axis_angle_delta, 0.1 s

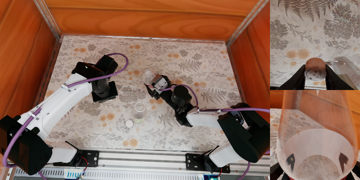R 359 -29 137, 75 64 -14, 65 -69 32, 68. L 257 163 137, 10 -12 -99, 29 -95 14, 28. Camera -4 50 779, 43 0 -90, 3 -100 2

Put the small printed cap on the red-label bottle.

right position: -1.3 0.3 -0.6; rotation: -0.71 -0.71 -0.05 6.8; gripper: 5.7
left position: 0.0 -2.2 4.5; rotation: -0.74 -0.49 0.46 6.0; gripper: 1.7
